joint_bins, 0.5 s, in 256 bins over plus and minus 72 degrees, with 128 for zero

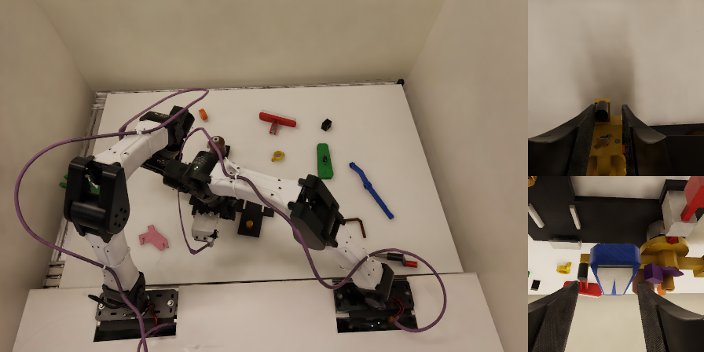R joints 64 132 123 -79 15 -106, 273 79 118, 25 -8 -97, 18 98 -3, 59. L joints -18 109 84 -64 -30 -95, 359 248 88, 16 47 -87, 97 -23 6, 27. Camera -169 -24 945, 51 -1 -86, -4 -100 -1

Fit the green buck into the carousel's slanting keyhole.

128 128 131 126 128 128 182 126 128 136 119 128 125 84
